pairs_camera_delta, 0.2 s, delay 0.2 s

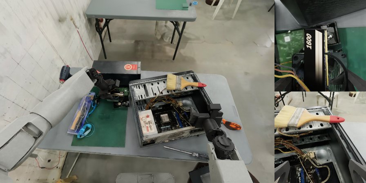R 316 88 671, 3 -57 82, 100 0 -3, 89. L -155 16 878, 47 51 72, -10 84 -53, 75. Base. Head 0 58. Camera 840, -1 -53 -85

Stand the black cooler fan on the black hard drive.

R: rotation rx=-0.1 ry=+0.0 rz=+0.0 grip=-1 | L: position x=+10 y=-15 z=+12 rotation rx=-0.1 ry=-4.6 rz=-7.6 grip=-14 | base forward=+0 left=+0 turn_left=+0.0
